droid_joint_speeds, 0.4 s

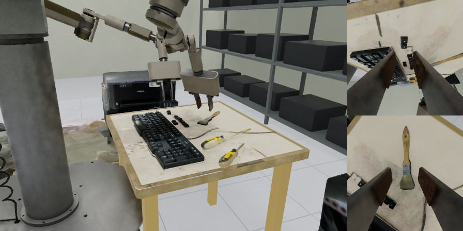R joints -25 96 -51 -123 -54 -149, 631 30 73, 35 25 -90, 56 -83 -1, 46. L joints 23 58 -59 69 -62 85, 534 204 74, -8 -50 -86, 98 -18 1, 29. Camera 112 -884 421, 36 87 -35, 92 -38 0

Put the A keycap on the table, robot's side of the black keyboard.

[0.24, -0.50, -0.83, 0.20, -0.61, 0.54, 0.46, 0.10, 0.10, 0.15, -0.02, 0.06, 0.11, 0.67]
